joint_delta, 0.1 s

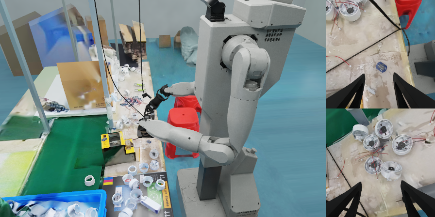R joints 29 -9 -5 117 -47 -43 -26, 405 -284 96, 65 2 -76, -33 -90 -30, 68. L joints 5 13 -33 -94 -40 19 78, 416 -65 80, -10 -57 -82, -98 18 0, 48. Torso joints -205. Base. Camera 460 1026 1024, -11 -82 -56, -99 13 0

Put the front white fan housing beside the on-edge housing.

R492500493492482510480501 L501500500502500495500501 B500500500
